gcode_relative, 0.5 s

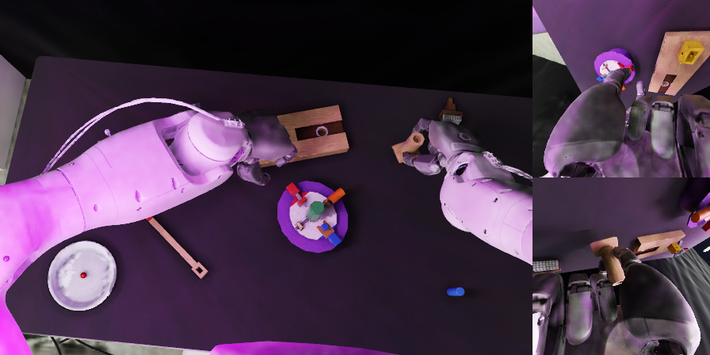R 565 -207 69, 13 31 -94, -93 38 0, 24, tips -46 -79 198, -43 -113 198, -24 -78 97, -4 -79 90, 16 -86 80. L 469 65 139, -13 -5 -99, 83 -55 -8, 25, tips -43 83 194, -42 116 194, -24 82 99, -5 83 92, 16 87 82. Camera 238 50 953, 26 3 -97, 11 -99 0

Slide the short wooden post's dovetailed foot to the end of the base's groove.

T1 G91 G1 X5.8 Y7.1 Z-1.3 A0.0 B-0.4 C-0.5 S0.0
T2 G91 G1 X1.4 Y4.9 Z2.7 A-0.9 B-0.1 C0.8 S26.8
